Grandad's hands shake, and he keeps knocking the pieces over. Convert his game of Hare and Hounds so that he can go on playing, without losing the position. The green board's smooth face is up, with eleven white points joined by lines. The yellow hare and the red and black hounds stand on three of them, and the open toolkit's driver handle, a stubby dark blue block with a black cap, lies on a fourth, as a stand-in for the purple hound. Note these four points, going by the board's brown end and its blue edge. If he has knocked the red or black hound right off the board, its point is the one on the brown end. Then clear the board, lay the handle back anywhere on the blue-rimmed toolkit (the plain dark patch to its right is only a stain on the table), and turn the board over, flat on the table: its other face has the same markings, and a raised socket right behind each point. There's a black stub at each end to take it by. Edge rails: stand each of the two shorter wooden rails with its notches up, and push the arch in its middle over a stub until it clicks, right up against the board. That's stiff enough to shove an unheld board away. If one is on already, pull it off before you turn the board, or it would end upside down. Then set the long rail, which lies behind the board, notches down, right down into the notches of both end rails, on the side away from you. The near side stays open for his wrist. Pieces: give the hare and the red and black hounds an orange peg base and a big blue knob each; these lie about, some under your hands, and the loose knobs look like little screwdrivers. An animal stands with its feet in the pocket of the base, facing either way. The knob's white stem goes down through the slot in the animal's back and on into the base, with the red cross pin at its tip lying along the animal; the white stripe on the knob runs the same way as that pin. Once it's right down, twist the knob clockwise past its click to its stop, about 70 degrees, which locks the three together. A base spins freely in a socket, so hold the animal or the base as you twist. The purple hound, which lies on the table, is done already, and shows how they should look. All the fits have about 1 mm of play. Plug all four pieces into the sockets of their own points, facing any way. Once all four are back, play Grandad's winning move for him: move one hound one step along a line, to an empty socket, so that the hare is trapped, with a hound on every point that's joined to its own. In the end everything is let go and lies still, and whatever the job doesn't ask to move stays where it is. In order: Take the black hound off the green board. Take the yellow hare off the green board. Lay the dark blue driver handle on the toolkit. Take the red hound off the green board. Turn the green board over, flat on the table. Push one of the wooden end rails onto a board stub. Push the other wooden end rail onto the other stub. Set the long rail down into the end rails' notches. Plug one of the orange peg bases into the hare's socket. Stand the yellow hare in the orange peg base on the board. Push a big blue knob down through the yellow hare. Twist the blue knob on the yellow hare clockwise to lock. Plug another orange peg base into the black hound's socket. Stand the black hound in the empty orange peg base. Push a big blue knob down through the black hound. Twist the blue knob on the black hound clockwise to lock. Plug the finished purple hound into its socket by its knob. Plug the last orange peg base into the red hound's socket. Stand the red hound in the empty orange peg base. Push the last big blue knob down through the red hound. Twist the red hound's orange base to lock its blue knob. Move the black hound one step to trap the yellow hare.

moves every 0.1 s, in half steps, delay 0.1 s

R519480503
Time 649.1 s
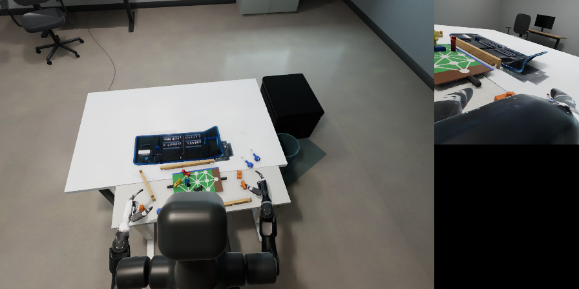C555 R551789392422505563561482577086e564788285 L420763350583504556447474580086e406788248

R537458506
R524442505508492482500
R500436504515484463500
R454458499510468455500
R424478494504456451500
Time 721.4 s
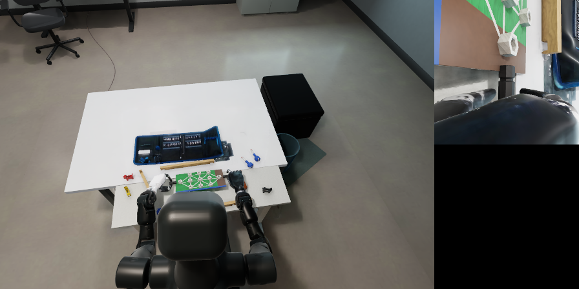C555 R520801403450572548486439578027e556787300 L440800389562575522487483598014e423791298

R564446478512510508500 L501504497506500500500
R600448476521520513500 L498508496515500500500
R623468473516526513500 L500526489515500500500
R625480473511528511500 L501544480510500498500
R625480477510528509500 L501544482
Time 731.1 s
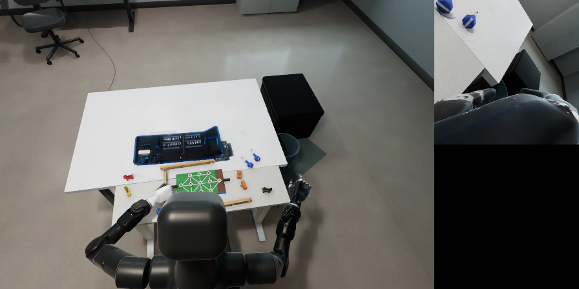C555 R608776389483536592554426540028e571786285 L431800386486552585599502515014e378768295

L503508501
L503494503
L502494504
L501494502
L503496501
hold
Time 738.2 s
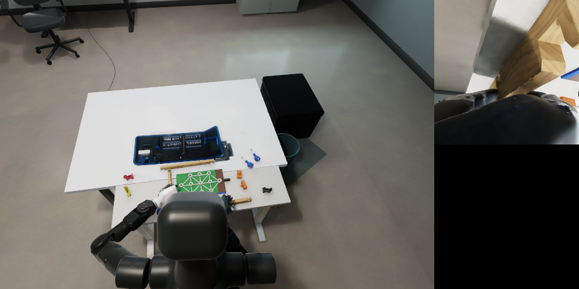C555 R526804363558574534449500586016e544793280 L437804387486551585599502515014e382770298

hold
R500500500500500500504
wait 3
R501474502
R501448502501500502500
R502442514515478505500
R500448530529456508500
R516468528529446497500
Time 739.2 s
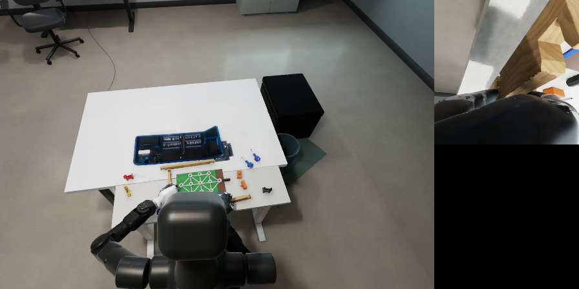C555 R524797365551574543440494580016e549791282 L437804387486551585599502515014e382770298

R525482524525444488500
R526488531518442480500e651440531
R527488539514442475500e642426552
R526482554513442473500
R526478563512442476500
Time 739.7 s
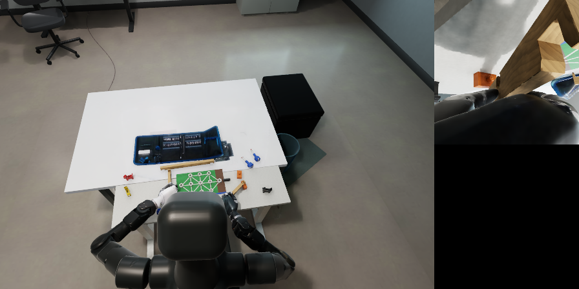C555 R524795372524563574408490538016e579781286 L437804387486551585599502515014e382770298

R525480572507440480500
R526478578502440484500
R528478590494442492500
R525478598489444500500
R519478594483448501500
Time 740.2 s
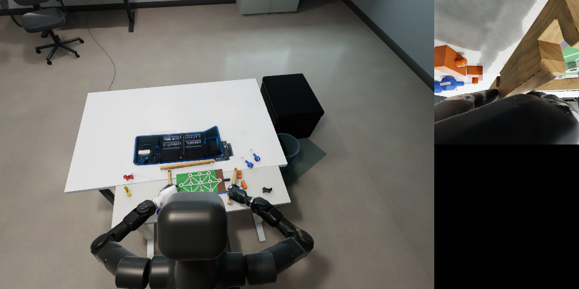C555 R527795386485565575402496483016e594761305 L437804387486551585599502515014e382770298

R512480586478450498500e456414641
R501488565486466493500e455432611
R495494552498482486500
R486494525503490492500
R488498507
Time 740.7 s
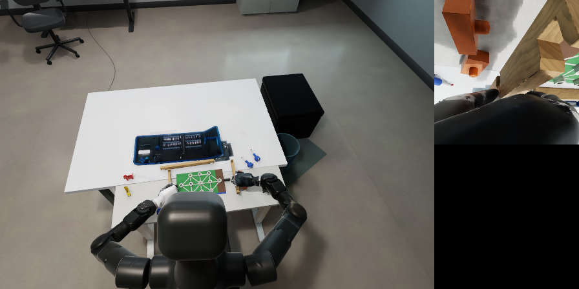C555 R530795400467575558411495456016e588748328 L437804387486551585599502515014e382770298

R493496503
R496498502
R496496502
R496496500
R496496500
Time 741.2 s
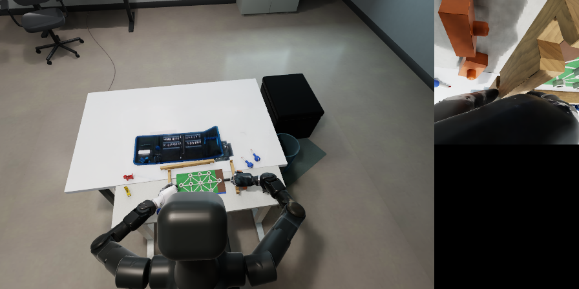C555 R530796400467575557411496455016e587748329 L437804387486551585599502515014e382770298

hold
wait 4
R501512502
R498522501503500501500
R496524502
R497518497
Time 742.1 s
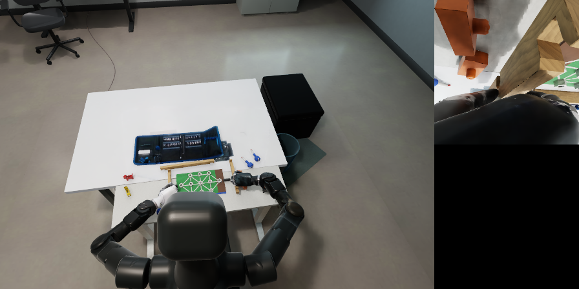C555 R529797401467574559411497454016e586748329 L437804387486551585599502515014e382770298

R498516496
R499516498e498496505
R499518498501502502500e496498506
R501520497
R499512503
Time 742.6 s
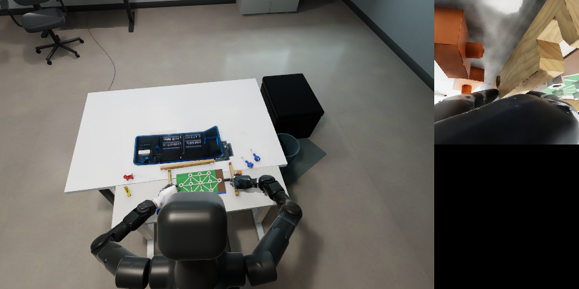C555 R529802399467574558411497454016e584749330 L437804387486551585599502515014e382770298

R499508503
R497504499
hold
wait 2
R497508499502500499500
R493510499
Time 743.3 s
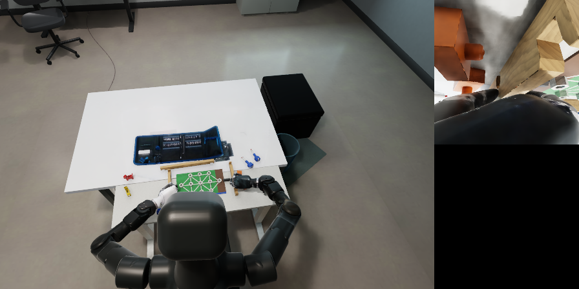C555 R529802400467573559411497455016e583750330 L437804387486551585599502515014e382770298

R486508497
R484506498
R486504497
R483502496
R485502495
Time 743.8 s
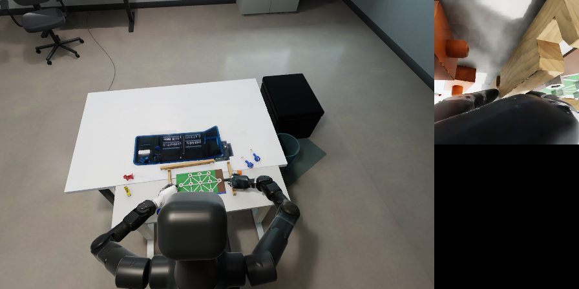C555 R526803400467573560411497455016e582751331 L437804387486551585599502515014e382770298

R488504496
R491502495
R493502494
R492502497
R493502494
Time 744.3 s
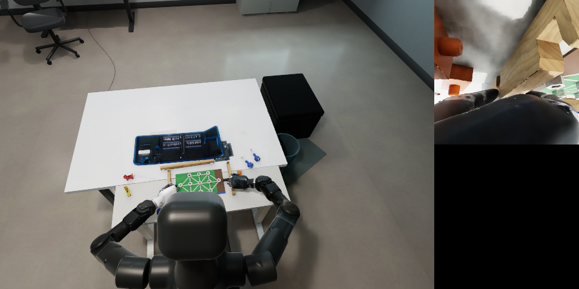C555 R525803401468573561411498455016e582751330 L436804387486551585599503515014e382770298

R494504496
R494502496
R494502496
R495502498
R497502497
hold
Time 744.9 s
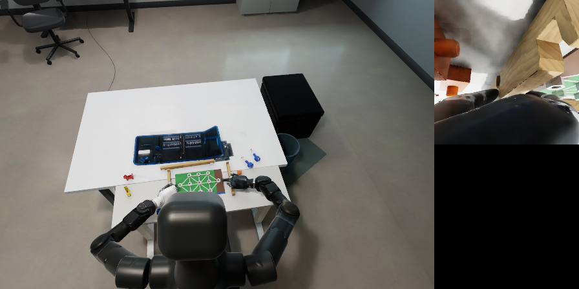C555 R525803400468573560411497455016e582751330 L436804387486551585599503515014e382770298

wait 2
R503500501
R503500501
R503500503e502490506
R503500501e502490506
R505500502
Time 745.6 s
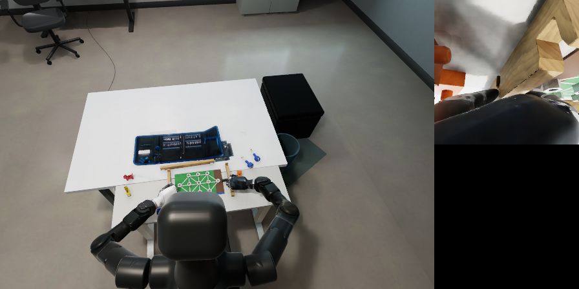C555 R524804399467573559411496454016e582751331 L436804387486551585599503515014e382770298

R506498504
R503498503
R503500503
hold
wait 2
R496500500 L505500502
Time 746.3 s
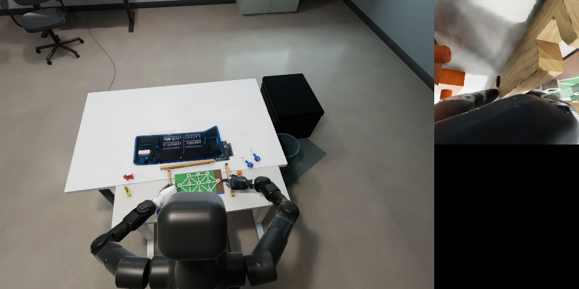C555 R524804399467573559411497454016e582750331 L436804387486551585599503515014e382770299

R489500500 L512500502500502500500
R487500499 L516500502
R484500498 L516500502501502497500
R483500496501498502500 L517498504
R481500495 L517498504499502498500
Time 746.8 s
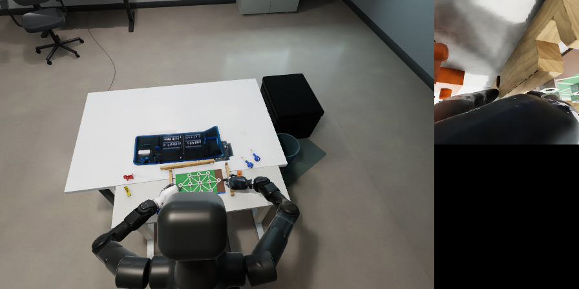C555 R523804400468573560411498455016e582750331 L439804387487551585599501514014e383770299

R481502495 L512498502
R482500494 L505498502
R485500495
R487500495
R489500494
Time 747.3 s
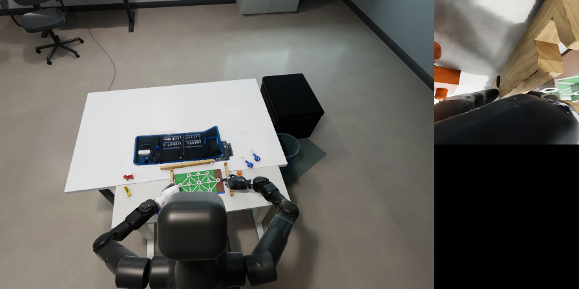C555 R522804400468573561411498455016e582751331 L440804388488551585599501513014e384771300

R488500496
R492500497
R495500498
hold
hold
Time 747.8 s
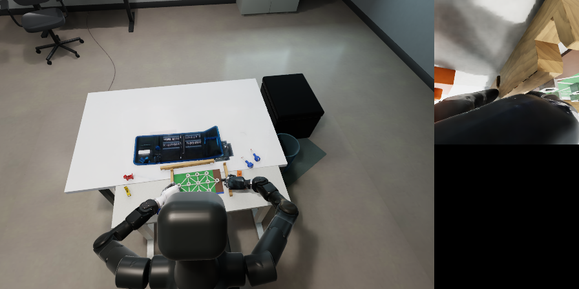C555 R521804399467573560411497455016e581751331 L440804388488551585599501513014e384771300

R490498497498498501500 L503500501
R481500497 L504500500
R477500496499496503500 L506500500502502499500
R474500495 L508500499
R481500497 L504500500
R486500497 L504500500
R486500497 L504500500
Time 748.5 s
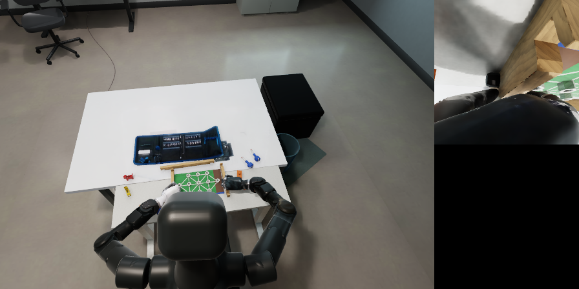C555 R516804398465572559412496453016e579752332 L441804388488551585599501513014e384771300

R484500498500498500500 L506500500
R486500497 L506500500
R488500496 L506500500
R490500496 L506500500
R490500496 L506500500
R490500496 L506500500
R490500496 L506500498
R491500495 L506500498
R491500495 L506500498
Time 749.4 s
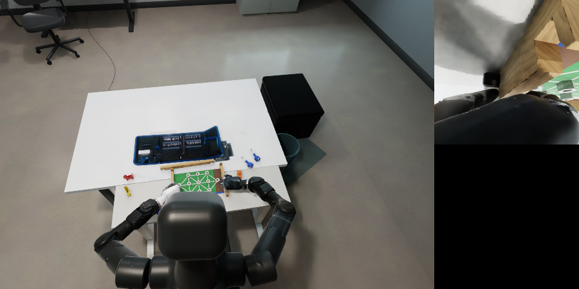C555 R515804399466572560411496454016e579752332 L441804388488550586599501513014e384771300

R491500495 L506500498
R493500494 L506500498
R493500494 L506500498
R493500494 L506500498
R493500494 L506500498
R493500494 L506500498
R493500494 L506500498
R493500494 L506500498
R493500494 L506500498
R493500494 L506500498
R494500496 L506500498
R489500494498500501500 L508500499
R485500491498502501500 L513500499
R487500490 L513500499
R490498491 L512500497
R490496491 L512500497
R490496491 L512500497
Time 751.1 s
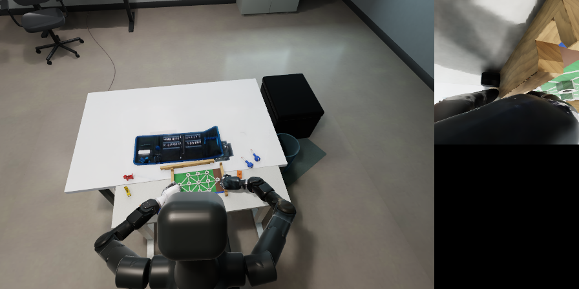C555 R515804399468573561411498455016e579752332 L441804389487550586599501514014e385771301

R491496493 L512500497
R491496493 L512500497
R491496493 L512500497
R491496493 L512500497
R490496491 L512500497
R490496491 L512500497
R491496493 L512500497
R491496493 L512500497
R490496491 L512500497
R494498496501498502524 L506500500499502498526
R499498498500500500524 L500498500500500500526
R503500501500502500514 L500500500500500500516
R509502505 L495504498500500500505
R511502506 L493502499
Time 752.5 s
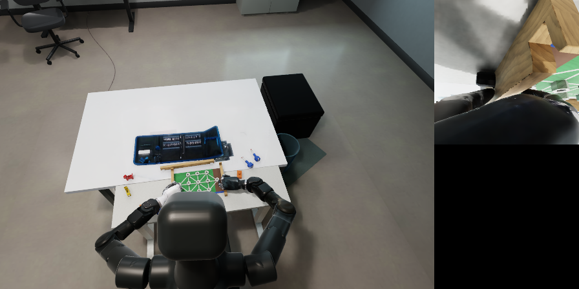C555 R513803398466572560411497454030e579752332 L442803389488550586599501513031e385771301

R511502506 L493504499
R511502506 L493504499
R511502506 L493504499
R509502507 L495504498
R509502505 L496502500
R509502505 L496500500
R508502503 L496500500
R508500503 L496500502
R508500503
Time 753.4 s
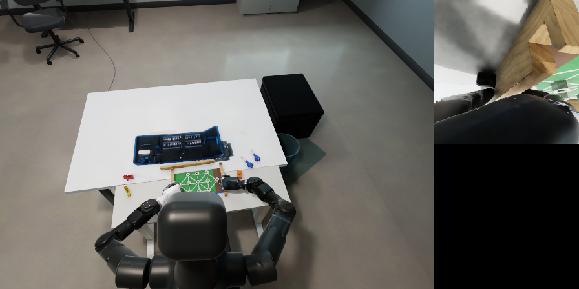C555 R513804399467572560411497455030e579752332 L442803389489549586599500513032e385771301

R505500502
R505500502
R505500502
R505500502
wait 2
R506478489 L499478483500498500505
R514456477 L503456466500500500505
R529452456497510519500 L508456482492490475500
R543458446493522535500 L506468508485478452500
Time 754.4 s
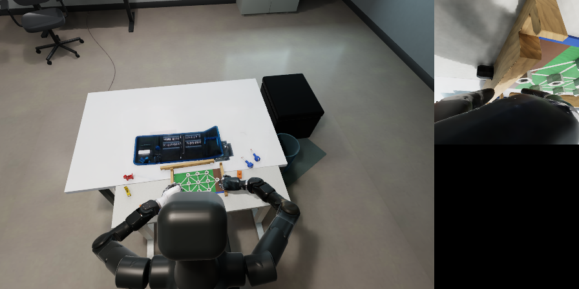C555 R514798396465572560411494456030e584751329 L444798385490551586599497513033e384771300

R552488438484534541500 L504482531477470444500
R551504436477538540500 L510488539474468446500e537524517
R550508427473540539500 L512490549470468448500e543518532
R550506421470540538500 L515486557469468450500
R555510417468540537500 L516482565467468451500
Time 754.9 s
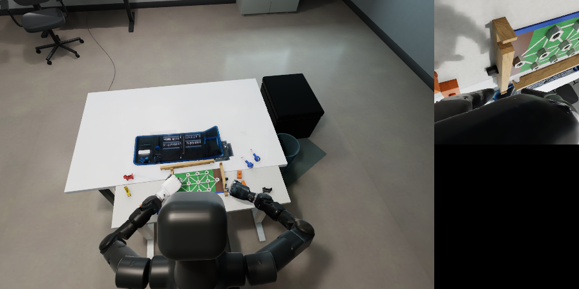C555 R523792383458567562411457486030e596756309 L445795392498572569583462542033e390775302

R554510415467540535500 L520482565467470451500
R553512413465540536500 L520482565465472452500
R552510412465540536500 L520484565464472450500
R554510411464538534500 L518482564463472452500
R552508412464538534500e501512366 L519484561461474453500
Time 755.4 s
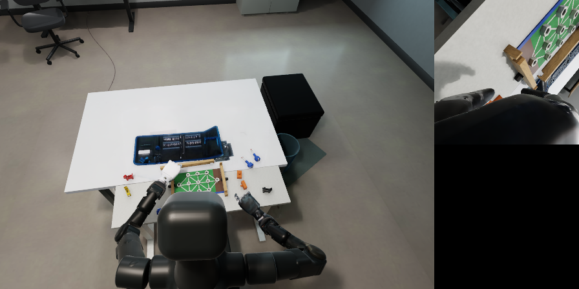C555 R535791365456569557433432530030e603760284 L448793407518588544549453574033e403776313

R553508413464540534500e488514360 L521486556459476452500
R547510409461540537500 L521488550457476453500
R536512420465540540500 L519488540456476455500
R531504440473542539500e453522390 L518488534456476455500
R521504452479542543500e427540391 L518492529455476458500
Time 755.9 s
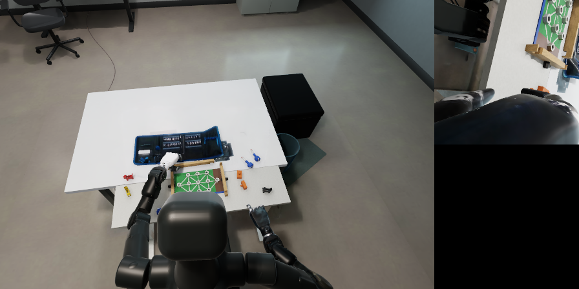C555 R546790348452570553471431566030e601761258 L450792417546587517514474596033e415770326

R517504456483544548500 L520498528453478459500
R512506465489536537500 L529510523469486472500
R510502477495526526500e427530437 L533522517485494485500
R504500488499514513500e447522459 L526518506493498494500
R499502492499506507500 L514508498
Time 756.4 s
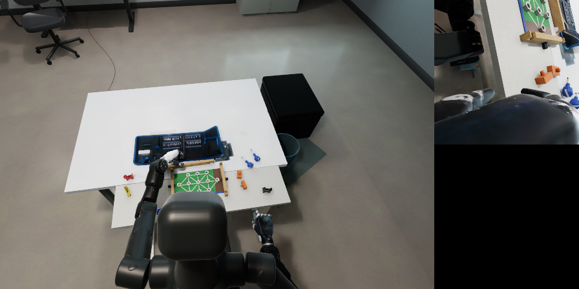C555 R550790341449561560511435575031e587768240 L454795422564577503497499600033e423763335

R498502496 L506500500
L504500498
L504500498
L504500498
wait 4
L509514501
L515528500
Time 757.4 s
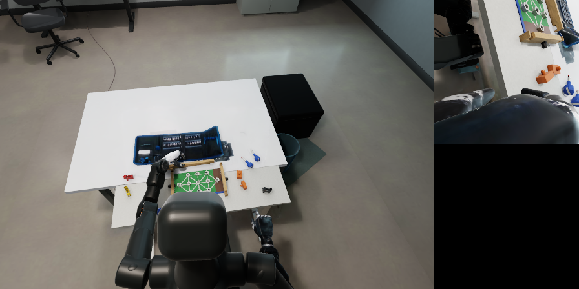C555 R550790340449560561513436575031e584769238 L455796422564576502496500600033e424763335

L522536500
L519536499
L514526498
L511518500
L505508502
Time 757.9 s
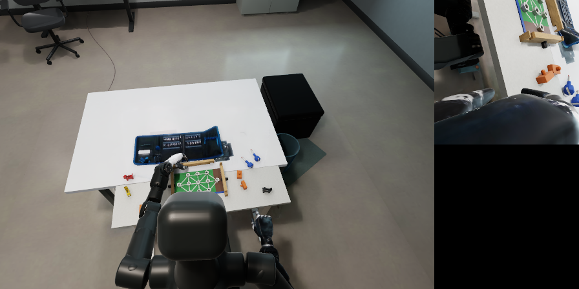C555 R550790340449560561513436575031e584769238 L459803422565576502496501600033e427763336

hold
hold
hold
L500502500502502499472
L500500500502500499472
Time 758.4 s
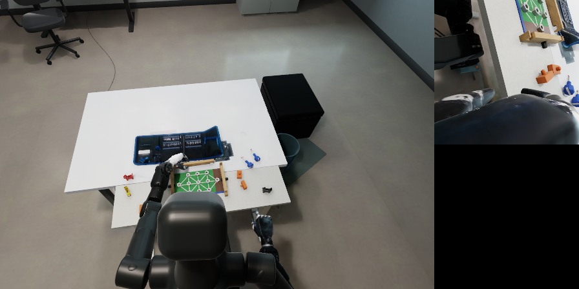C555 R550790340449560561513436575031e584769238 L460804422565576502496501600028e428763336

L497500499500500500488
hold
hold
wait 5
L500480500
L500462500
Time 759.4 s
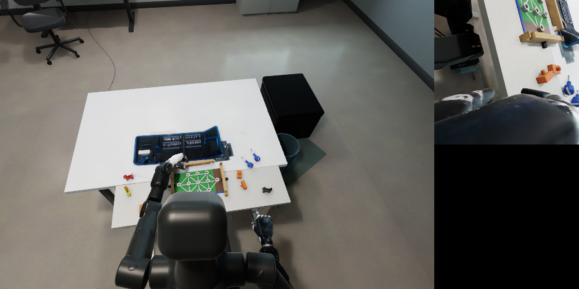C555 R550790340449560561513436575031e584769238 L460804422565576502497501600012e428764336

L510450498515504500500
L517446495529506501500
L536462483520506501500
L544482475
L551484477
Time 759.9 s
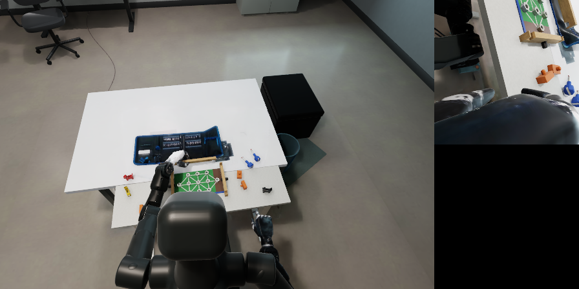C555 R550790340449560561513436575031e584769238 L464793421565576509499488599012e427768332

L536488487
L529496490493500499500e535502501
L526502489485498500500e541498505
L537496489485498495500
L534492493488500496500
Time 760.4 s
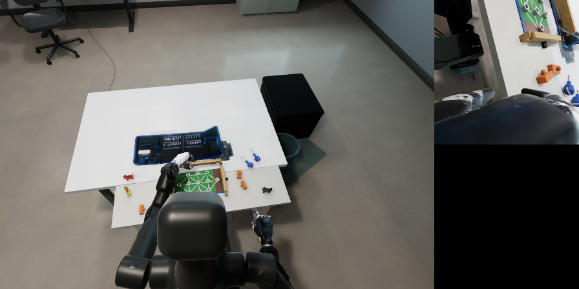C555 R550790340449560561513436575031e584769238 L471792417564577504499495600012e433770331

L518494497493500499500
L509500501e526498500
L506508500497500499500e527502498
L514512497496500495500
L511516495
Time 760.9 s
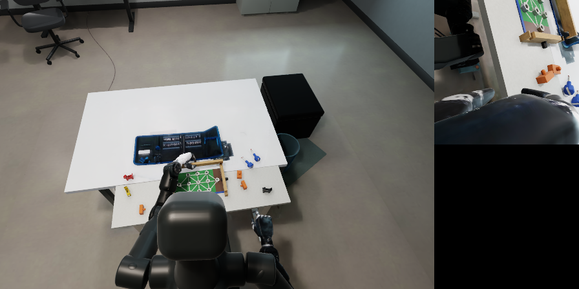C555 R550790340449560561513436575031e584769238 L473793417565576501498500600012e438769332

L504512498498500501500
L503506501
Le513498501
L503498503e513498501
L507496501
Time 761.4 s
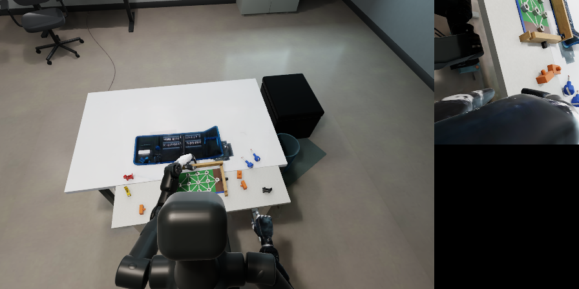C555 R550790340449560561513436575031e584769238 L473795416564577500498501600012e439769331

L506496500
L504498500
L503498501
hold
hold
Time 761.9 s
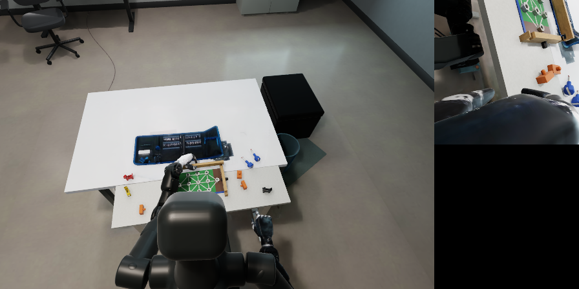C555 R550790340449560561513436575031e584769238 L474795416565576500498501600012e440769331

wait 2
L499510498
L501518497497500499500
L501522497
L499518498
L499514498
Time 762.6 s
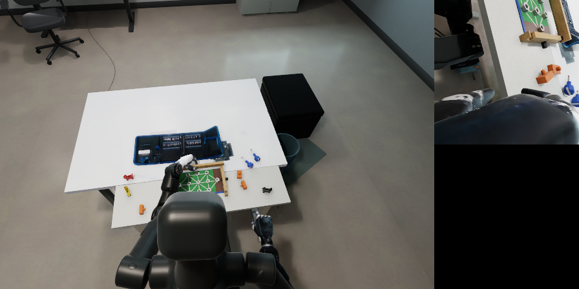C555 R550790340449560561513436575031e584769238 L475798416565576499499503600012e440769331

L500514500
L500516500
L500516500
L499512498e512502497
L499506498e512502497
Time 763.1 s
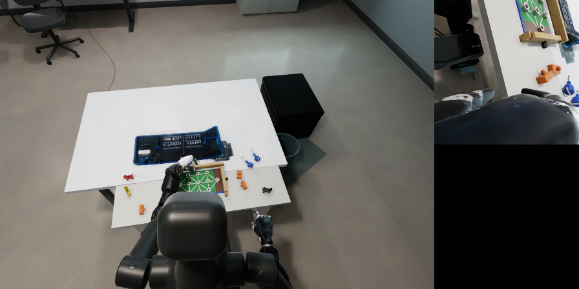C555 R550790340449560561513436575031e584769238 L474800416565576500499502600012e441769331

L503504497
L503504497
L501504497
L499504498
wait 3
L499506498
L500512500
L500516500
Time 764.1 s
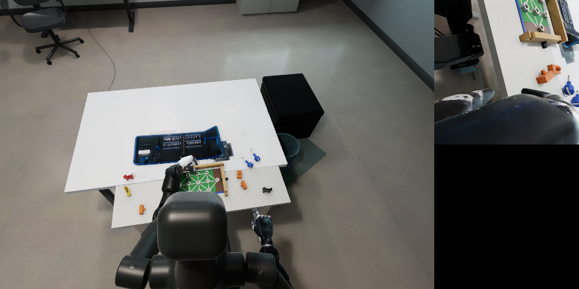C555 R550790340449560561513436575031e584769238 L475801416565576500499502600012e442770331

L500516500
L501514502
L501508502
hold
hold
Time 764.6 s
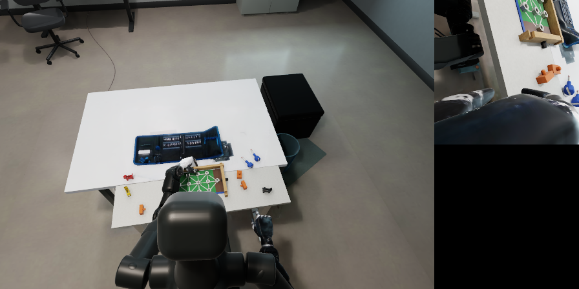C555 R550790340449560561513436575031e584769238 L475804416565576499499502600012e442770331

hold
hold
L499500503500498500523
L501500502500498500523
L501500502500500500514
hold
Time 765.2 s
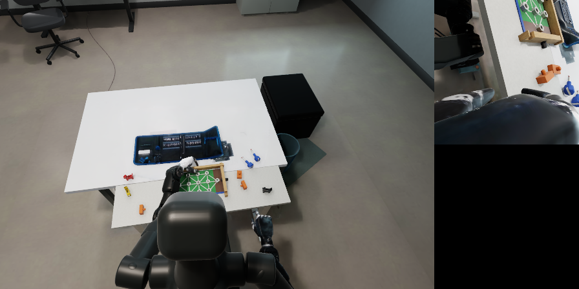C555 R550790340449560561513436575031e584769238 L475804416565576500499502600026e442770331

hold
hold
hold
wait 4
R493500525501496491538 L493478503
R487502548501492480538 L484456509
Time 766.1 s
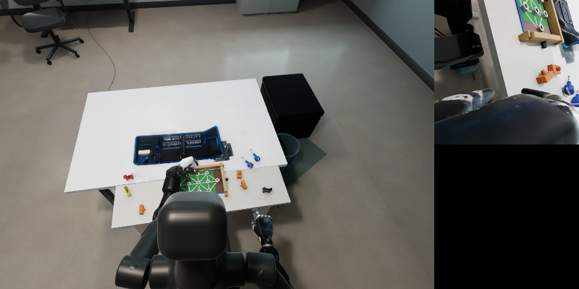C555 R550791340449561560512436576040e584770240 L475804416565576499499502600027e442770330

R480496588504494468520e483554589 L473442507523500504500
R475492612505494459505e467566615 L466436507546500507500
R467486626503502466500 L453452487552504516500
R465482631501506471500 L440470469548508523500
R459480631497510477500 L428470462547514530500
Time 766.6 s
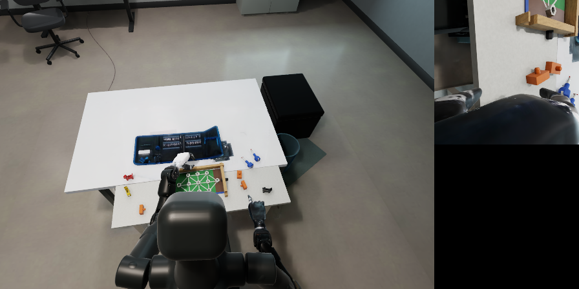C555 R546793360469576557490438578066e579780260 L469789417561577519503474597027e437775325

R457480632493512479500e410542649 L422470458544516534500
R454480631488518481500e395528655 L435480468531514528500
R452482630482520482500 L453488480518512523500
R451482622474522478500 L477496490508508514500e450494495
R454480614468524474500e379468658 L490496497505502507500e462494498
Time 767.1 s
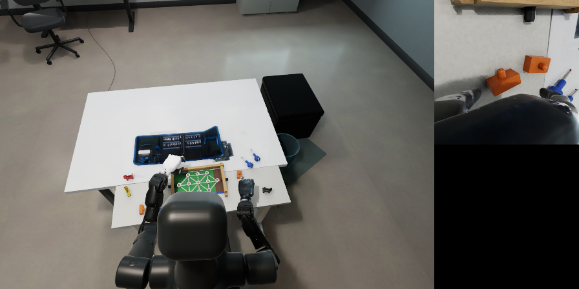C555 R541795388498589545492455589066e560786295 L456784410549581533522452585027e424781316

R457478589463522474500e377458637 L494498500
R455484564460522477500 L498496501
R463490552458520476500 L500496500
R473492550456518473500
R482504540472510484500e410448554 Le484494502
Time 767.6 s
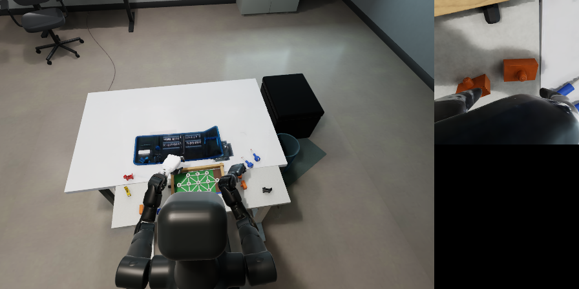C555 R538796403529595507505491599066e539776323 L456783410547582534524451584027e420780316

R473524524487502499500 Le481494501
R483522511 L496500500
R497510503
R499498503
R499496503
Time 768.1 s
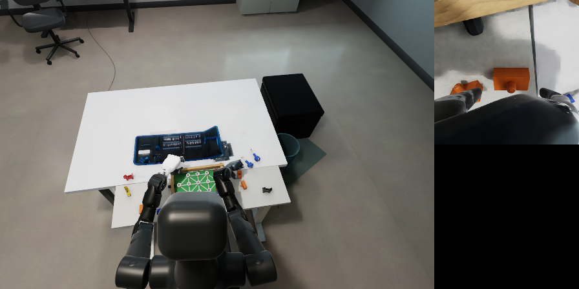C555 R535800406533594495508502600066e528771329 L455783410547581534524451584027e418780316

R499496503
R500496504
R501498502
hold
hold
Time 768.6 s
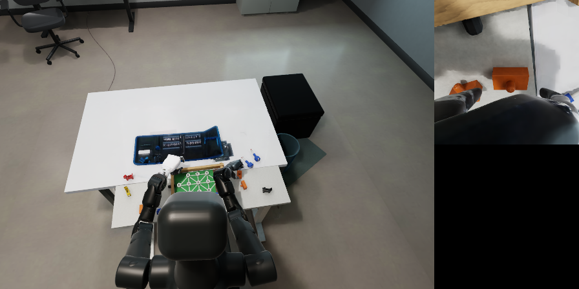C555 R536800407533594496508502600066e528771329 L455783409547581534524451584027e418780316

hold
R503514501
R507530501
R510540498
R510542494e481508486
R508534493e477508486
R496530491
